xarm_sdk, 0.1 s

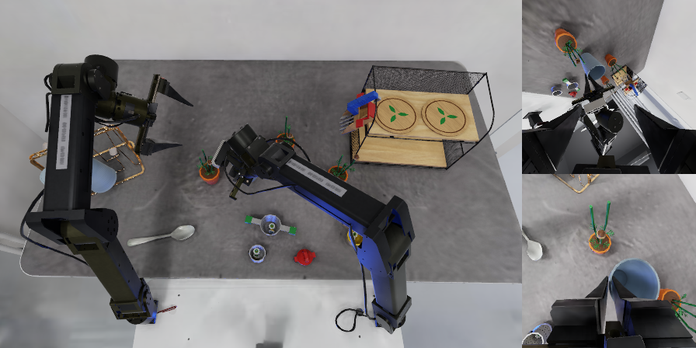R 349 73 122, 30 39 -87, 89 -44 12, 4. L 381 189 295, 11 -78 -62, 78 -31 54, 90. Camera -7 2 887, 41 1 -91, 1 -100 -1
right.set_servo_cartesian([349.1, 72.9, 122.0, 172.4, -28.6, 67.3])
right.set_gripper_position(36)
left.set_servo_cartesian([381.1, 189.3, 294.6, 139.2, 35.0, 41.9])
left.set_gripper_position(810)

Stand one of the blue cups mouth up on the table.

right.set_servo_cartesian([349.4, 73.0, 116.7, 172.7, -28.7, 66.8])
right.set_gripper_position(0)
left.set_servo_cartesian([381.1, 189.3, 294.7, 139.2, 34.9, 41.9])
